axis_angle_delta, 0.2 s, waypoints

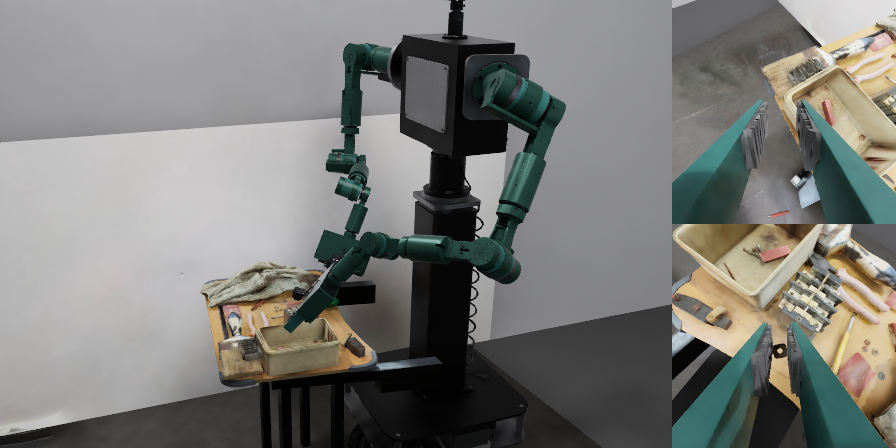R 314 6 114, 48 27 -84, 58 -81 8, 13. L 488 233 160, 53 -35 -77, -55 -84 0, 25. Camera 900 1677 966, -32 -88 -34, -94 34 0

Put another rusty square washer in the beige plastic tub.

right position: 1.4 5.5 0.3; rotation: 0.01 -0.29 0.96 18.5; gripper: 0.7
left position: 0.1 0.2 0.0; rotation: -0.93 -0.35 -0.14 0.1; gripper: 2.4
